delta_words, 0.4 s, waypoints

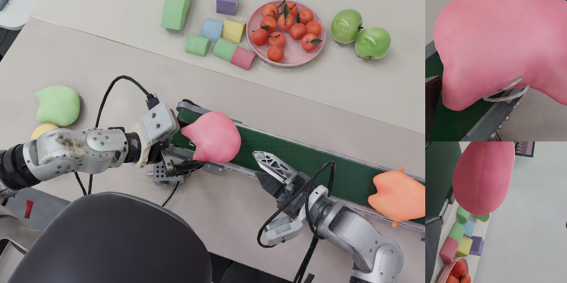R 81 561 167, -72 25 65, -18 -97 17, 73. L -37 585 215, 80 54 26, 38 -12 -92, 81. Camera 733, 0 94 35, 100 0 0

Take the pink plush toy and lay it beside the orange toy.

R left 12 down 3 away 7 tipnear 1 ccw 2 open 1 L right 5 up 5 away 6 tipaway 1 cw 2 close 10
